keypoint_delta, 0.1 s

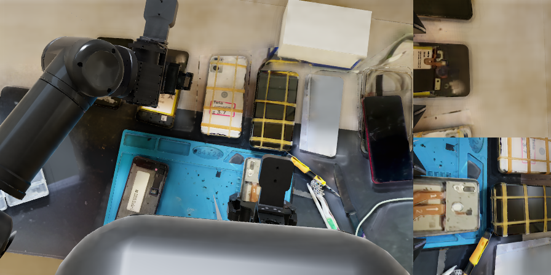R 99 918 40, 6 93 37, 99 0 -16, 77. L -84 912 280, 5 96 26, 98 0 -20, 84. Camera 934, 0 98 17, 100 0 0

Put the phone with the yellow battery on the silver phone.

R500500500516500497484500502 L502504503504499500495499502
